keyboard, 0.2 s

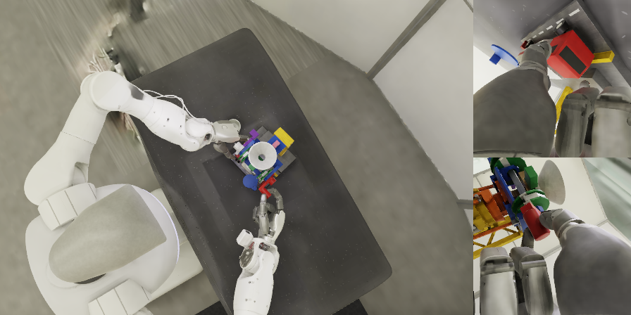R 90 1057 53, -34 -36 87, -52 -70 -49, 15, tips -45 -86 192, -43 -108 192, -23 -77 97, -4 -81 91, 15 -88 82. L 3 1257 231, 32 89 -34, 73 0 68, 63, tips -52 62 200, -50 137 199, -21 75 100, -1 76 94, 18 83 84. Camera 1322, 0 99 16, 100 0 0

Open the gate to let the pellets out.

R> f1 x7 L> d1 f4 s1 z3
